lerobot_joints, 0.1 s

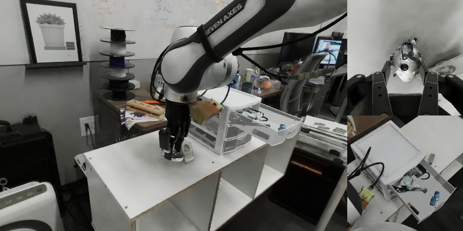R joints 23 43 -12 -91 15 132 -17, 678 169 37, -1 5 -100, 35 -93 -5, 51. Camera 272 515 393, 70 -59 -40, -61 -79 7
{"j1.pos": 23.4, "j2.pos": 43.3, "j3.pos": -12.4, "j4.pos": -90.6, "j5.pos": 14.8, "j6.pos": 132.3, "j7.pos": -17.0, "grip.pos": 57}

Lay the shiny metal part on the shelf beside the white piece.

{"j1.pos": 23.5, "j2.pos": 46.4, "j3.pos": -12.5, "j4.pos": -87.8, "j5.pos": 14.9, "j6.pos": 132.4, "j7.pos": -15.5, "grip.pos": 12}
